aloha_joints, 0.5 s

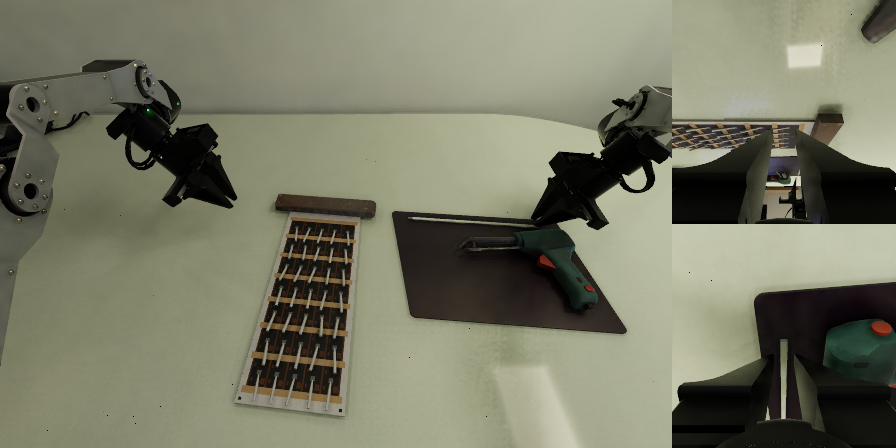R joints -21 152 133 -77 -24 -107, 474 -395 27, 4 40 -92, -100 8 -1, 17. L joints 1 147 130 -78 36 98, 475 193 73, -7 -59 -80, 99 -11 0, 19. Camera 30 1 476, 69 -1 -72, 0 -100 1
[0.021, 2.569, 2.269, -1.360, 0.630, 1.713, 0.22, -0.359, 2.661, 2.323, -1.338, -0.413, -1.868, 0.20]

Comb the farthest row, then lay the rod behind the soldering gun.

[0.021, 2.569, 2.269, -1.360, 0.630, 1.713, 0.23, -0.410, 2.296, 1.901, -1.075, -0.485, -1.918, 0.21]
